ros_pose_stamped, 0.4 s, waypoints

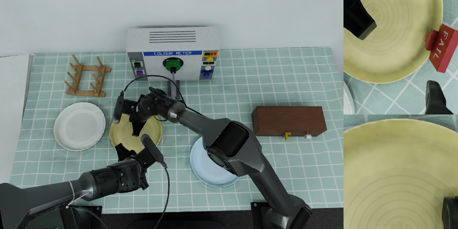R 331 151 17, 11 43 -89, 99 -16 5, 0. L 164 127 83, 33 9 -94, -78 -53 -32, 27. Camera 3 -5 858, 38 2 -92, 0 -100 -2
right_pose: {position: {x: 0.3307, y: 0.1510, z: 0.0168}, orientation: {x: -0.737, y: -0.635, z: -0.189, w: 0.131}}
right_gripper: {position: 0.0000}
left_pose: {position: {x: 0.1638, y: 0.1265, z: 0.0828}, orientation: {x: -0.866, y: 0.468, z: -0.126, w: 0.119}}
left_gripper: {position: 0.0271}

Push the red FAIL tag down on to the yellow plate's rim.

right_pose: {position: {x: 0.3169, y: 0.1410, z: -0.0077}, orientation: {x: -0.739, y: -0.643, z: -0.153, w: 0.130}}
left_pose: {position: {x: 0.1694, y: 0.1651, z: 0.0858}, orientation: {x: -0.941, y: 0.310, z: -0.115, w: 0.072}}
left_gripper: {position: 0.0281}
